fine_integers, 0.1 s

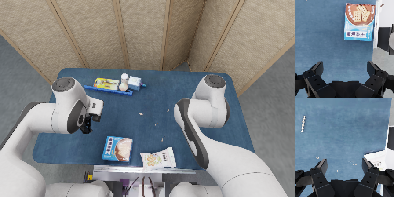R 364 -261 271, 0 0 -100, -100 4 0, 68. L 324 242 293, -2 3 -100, -100 5 3, 85. Camera 58 -38 1034, 48 1 -88, 1 -100 0
36418,-26054,27092,21773,-22595,23,6752,32423,24223,29348,-21605,22760,598,8485

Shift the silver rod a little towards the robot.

40657,-28139,22540,21188,-23166,24,5851,32423,24222,29348,-21605,22760,598,8485
